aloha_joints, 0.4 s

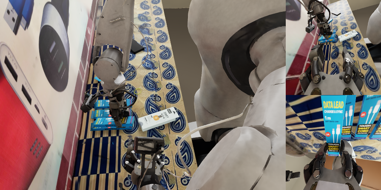R joints -152 98 122 -88 115 24 12, 346 35 88, -5 22 -97, -19 -96 -21, 41. L joints 149 40 -88 -103 48 2 66, 275 207 198, 10 -95 -29, -97 -3 -22, 57. Camera 288 519 797, -4 -65 -76, -100 5 0
[2.593, 0.696, -1.535, -1.793, 0.840, 0.031, 1.148, 0.47, -2.662, 1.719, 2.125, -1.536, 1.999, 0.420, 0.212, 0.34]

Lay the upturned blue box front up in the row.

[2.593, 0.696, -1.537, -1.793, 0.840, 0.031, 1.146, 0.48, -2.741, 1.832, 2.153, -1.439, 1.905, 0.551, 0.134, 0.28]
